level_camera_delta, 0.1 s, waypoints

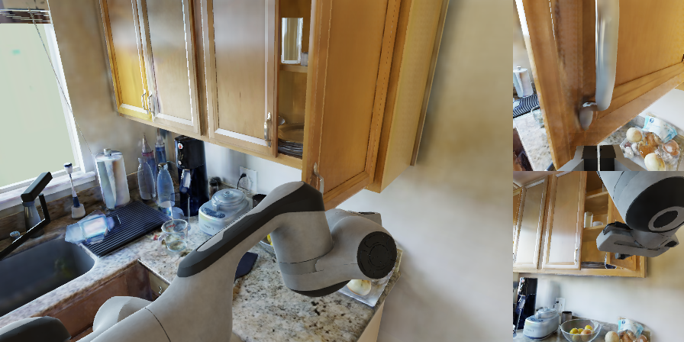R 142 408 655, -12 37 92, 99 -1 13, 2. Camera 938, 0 40 92, 100 0 0

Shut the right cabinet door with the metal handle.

R485497513501500500498
